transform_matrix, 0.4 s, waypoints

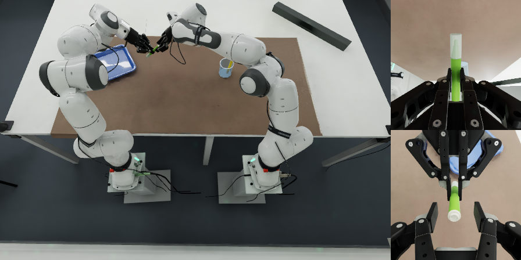R 592 212 232, 5 71 -71, 100 -8 -1, 55. L 592 251 201, -6 -71 -71, 100 -7 0, 15. Camera -318 -5 1105, 41 0 -91, 0 -100 0
right matrix: 0.065 0.997 0.051 0.592 0.704 -0.082 0.705 0.212 0.707 -0.010 -0.707 0.232; gripper: 0.055
left matrix: 0.050 0.997 -0.056 0.592 0.705 -0.075 -0.705 0.251 -0.707 -0.004 -0.707 0.201; gripper: 0.015

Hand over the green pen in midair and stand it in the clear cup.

right matrix: 0.063 0.997 0.053 0.590 0.707 -0.082 0.702 0.210 0.704 -0.007 -0.710 0.233
left matrix: 0.053 0.997 -0.058 0.593 0.703 -0.078 -0.707 0.251 -0.709 -0.003 -0.705 0.201; gripper: 0.000
